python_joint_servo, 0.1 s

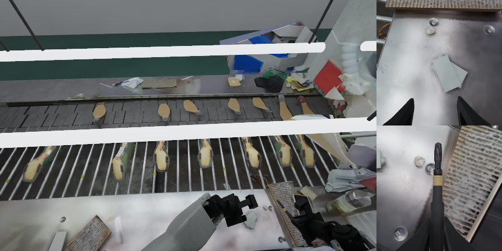R joints 37 -37 -4 108 -12 -36 22, 326 -371 79, 45 22 -87, 46 -89 1, 14. L joints 3 16 -49 -93 -16 34 40, 359 -160 88, 10 -66 -75, -99 -17 1, 47. Torso joints -170. Base. Camera 157 62 900, 63 -1 -78, -1 -100 0
right.servo_j([0.645, -0.640, -0.067, 1.877, -0.202, -0.635, 0.390])
right.gripper.move(0.014)
left.servo_j([0.058, 0.273, -0.858, -1.624, -0.278, 0.593, 0.690])
left.gripper.move(0.047)
torso.move(-0.170)
base.move(0.000, 0.000, 0.000)

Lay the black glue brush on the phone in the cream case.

right.servo_j([0.631, -0.577, -0.154, 1.823, -0.251, -0.675, 0.351])
right.gripper.move(0.000)
left.servo_j([0.110, 0.195, -0.898, -1.509, -0.296, 0.557, 0.691])
left.gripper.move(0.046)
